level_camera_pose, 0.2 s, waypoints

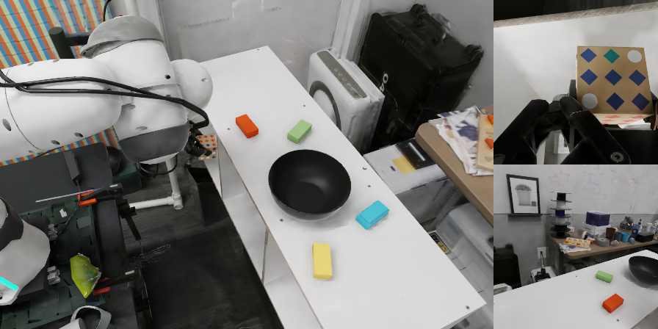R -132 881 811, 59 79 17, -25 -2 97, 58. Camera 974, 0 77 64, 100 0 0
R467720453559579517475498597058

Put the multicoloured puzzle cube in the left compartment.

R473728458566574515478500598018
